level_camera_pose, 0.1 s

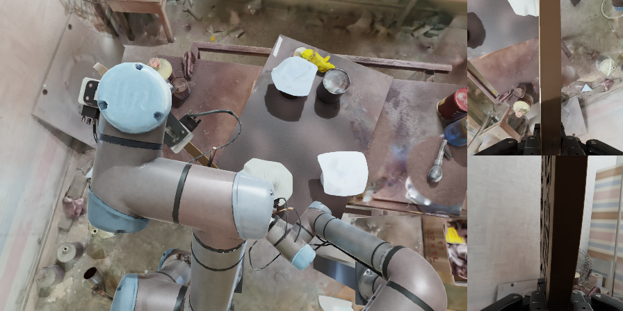R -6 971 119, -71 7 70, 69 -8 72, 20. L -176 585 233, -23 92 32, -69 8 -72, 19. Camera 2103, 0 97 23, 100 0 0
R498743280429507570569492572020 L456646308477592532431508428019

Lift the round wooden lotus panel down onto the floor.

R490745276426507567567500574000 L452649309472592526433500426000
